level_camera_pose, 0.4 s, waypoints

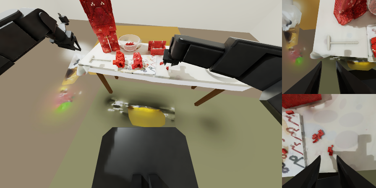R 184 351 432, 6 94 33, 98 0 -20, 40. L -384 274 470, 5 91 42, 99 0 -12, 35. Base. Camera 397, 1 87 50, 100 -1 0
R546588358506594533598500480040 L404568367505591542599500488035 B500500500

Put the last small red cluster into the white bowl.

R546588359507594533598500480041 L404568367505591542599500488036
